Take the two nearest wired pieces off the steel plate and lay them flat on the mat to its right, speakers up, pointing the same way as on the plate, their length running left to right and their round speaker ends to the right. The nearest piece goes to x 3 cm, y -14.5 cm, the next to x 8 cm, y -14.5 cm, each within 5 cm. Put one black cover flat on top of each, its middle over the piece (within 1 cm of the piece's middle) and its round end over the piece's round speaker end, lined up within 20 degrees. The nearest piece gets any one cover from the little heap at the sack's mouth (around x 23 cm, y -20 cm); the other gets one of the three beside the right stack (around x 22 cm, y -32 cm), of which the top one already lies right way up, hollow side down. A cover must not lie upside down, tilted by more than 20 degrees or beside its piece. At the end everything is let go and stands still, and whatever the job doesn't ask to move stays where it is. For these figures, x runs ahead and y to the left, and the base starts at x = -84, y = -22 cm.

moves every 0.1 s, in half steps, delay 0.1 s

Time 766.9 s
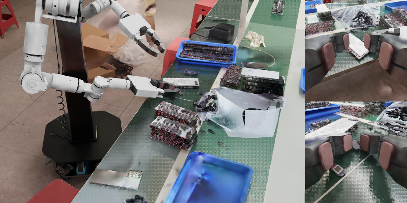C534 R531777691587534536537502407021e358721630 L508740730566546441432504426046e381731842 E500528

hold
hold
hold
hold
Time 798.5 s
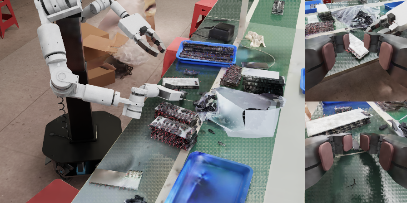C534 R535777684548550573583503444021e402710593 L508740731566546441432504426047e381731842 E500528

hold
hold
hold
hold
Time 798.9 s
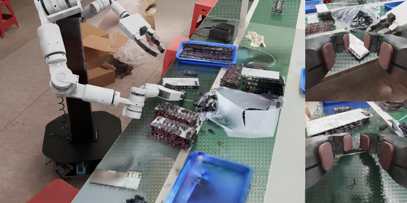C534 R535777684548550573583503444021e402710593 L508740731566546441432504426046e381731842 E500528

hold
hold
hold
hold
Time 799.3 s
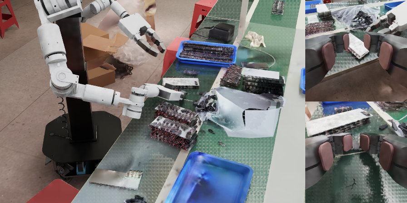C534 R535777684548550572583503444021e402710593 L508740731566546441432504426047e381731842 E500528

hold
hold
hold
hold
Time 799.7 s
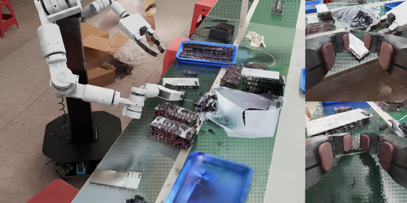C534 R535777684548550573583503444021e402710593 L508740731566546441432504426048e381731842 E500528

hold
hold
hold
hold
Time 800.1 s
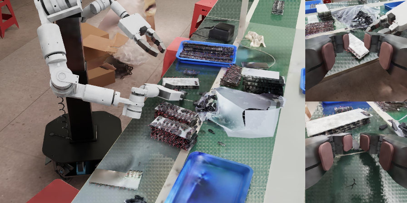C534 R535777684548550572583503444021e402710593 L508740731566546441432504426048e381731842 E500528

hold
hold
hold
hold
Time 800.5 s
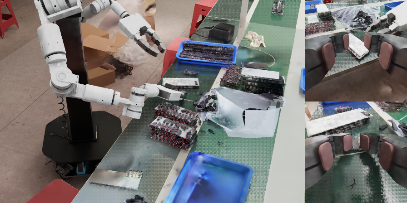C534 R535777684548550572583503444021e402710593 L508740731566546441432504426048e381731842 E500528

hold
hold
hold
hold
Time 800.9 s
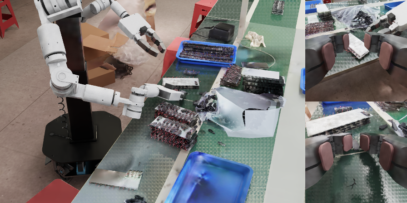C534 R535777684548550572583503444021e402710593 L508740731566546441432504426047e381731842 E500528

hold
hold
hold
hold
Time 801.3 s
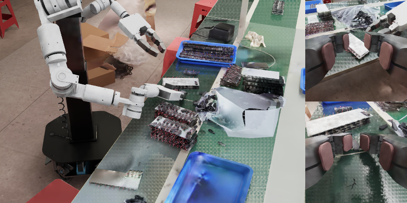C534 R535777684548550572583503444021e402710593 L508740731566546441432504426047e381731842 E500528

hold
hold
hold
hold
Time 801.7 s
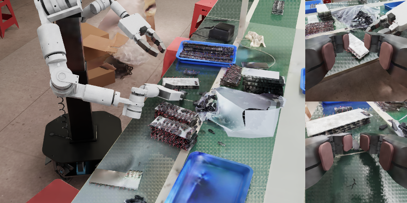C534 R535777684548550572583503444021e402710593 L508740731566546441432504426047e381731842 E500528

hold
hold
hold
hold
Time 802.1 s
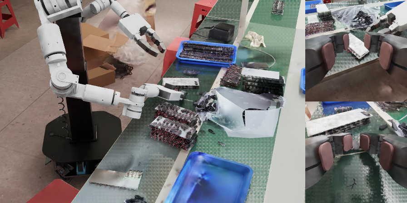C534 R535777684548550572583503444021e402710593 L508740731566546441432504426046e381731842 E500528

hold
hold
hold
hold
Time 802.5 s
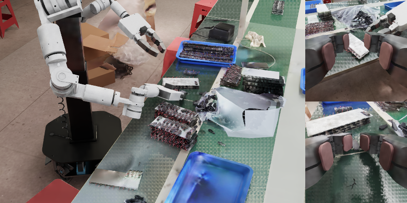C534 R535777684548550572583503444021e402710593 L508740731566546441432504426046e381731842 E500528

hold
hold
hold
hold
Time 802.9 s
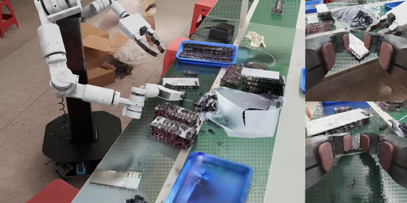C534 R535777684548550572583503444021e402710593 L508740731566546441432504426046e381731842 E500528

hold
hold
hold
hold
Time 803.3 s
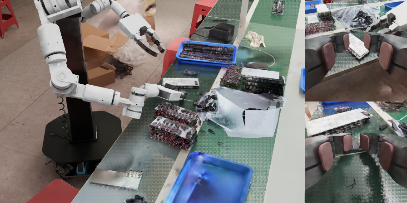C534 R535777684548550572583503444021e402710593 L508740731566546441432504426046e381731842 E500528

hold
hold
hold
hold
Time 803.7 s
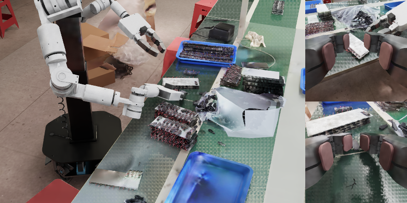C534 R535777684548550572583503444021e402710593 L508740731566546441432504426045e381731842 E500528

hold
hold
hold
hold
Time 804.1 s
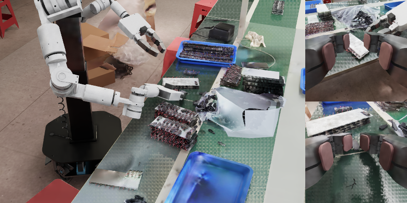C534 R535777684548550572583503444021e402710593 L508740731566546441432504426046e381731842 E500528

hold
hold
hold
hold
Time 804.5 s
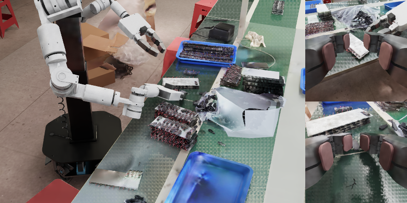C534 R535777684548550572583503444021e402710593 L508740731566546441432504426045e381731842 E500528

hold
hold
hold
hold
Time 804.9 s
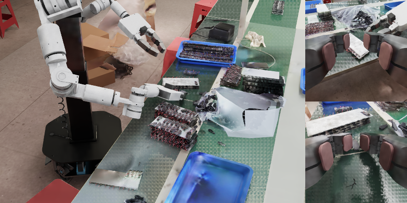C534 R535777684548550572583503444021e402710593 L508740731566546441432504426045e381731842 E500528

hold
hold
hold
hold
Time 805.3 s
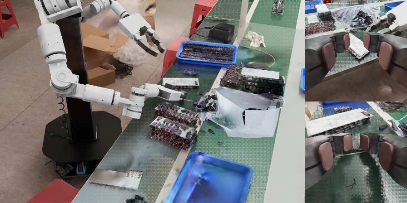C534 R535777684548550572583503444021e402710593 L508740731566546441432504426046e381731842 E500528

hold
hold
hold
hold
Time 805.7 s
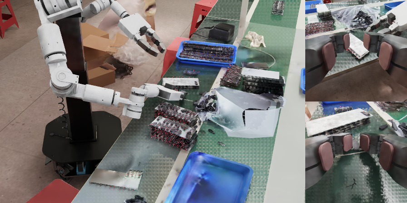C534 R535777684548550572583503444021e402710593 L508740731566546441432504426046e381731842 E500528

hold
hold
hold
hold
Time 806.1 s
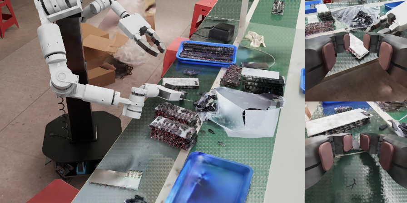C534 R535777684548550572583503444021e402710593 L508740731566546441432504426046e381731842 E500528

hold
hold
hold
hold
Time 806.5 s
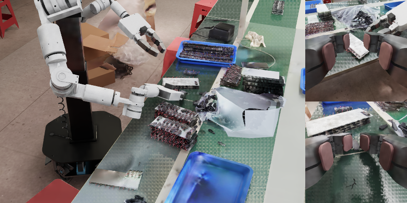C534 R535777684548550572583503444021e402710593 L508740731566546441432504426046e381731842 E500528

hold
hold
hold
hold
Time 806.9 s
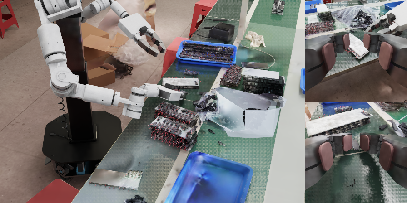C534 R535777684548550572583503444021e402710593 L508740731566546441432504426047e381731842 E500528

hold
hold
hold
hold
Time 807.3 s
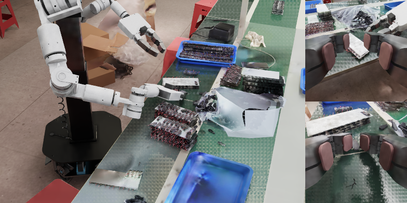C534 R535777684548550572583503444021e402710593 L508740731566546441432504426047e381731842 E500528

hold
hold
hold
hold
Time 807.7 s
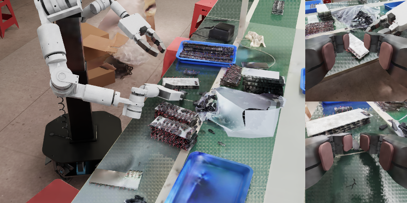C534 R535777684548550572583503444021e402710593 L508740731566546441432504426047e381731842 E500528

hold
hold
hold
hold
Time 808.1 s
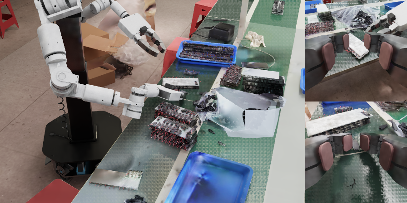C534 R535777684548550572583503444021e402710593 L508740731566546441432504426048e381731842 E500528

hold
hold
hold
hold
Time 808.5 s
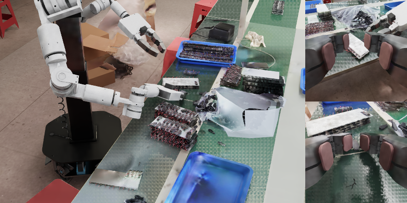C534 R535777684548550572583503444021e402710593 L508740731566546441432504426048e381731842 E500528

hold
hold
hold
hold
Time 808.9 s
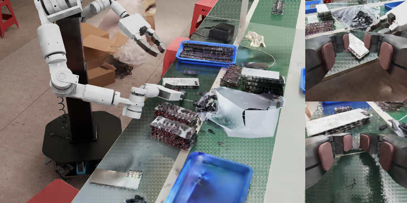C534 R535777684548550572583503444021e402710593 L508740731566546441432504426048e381731842 E500528

hold
hold
hold
hold
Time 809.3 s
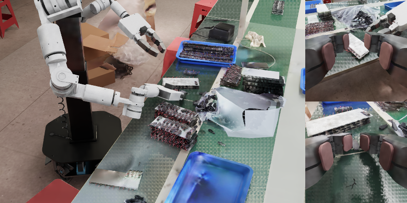C534 R535777684548550572583503444021e402710593 L508740731566546441432504426048e381731842 E500528

hold
hold
hold
hold
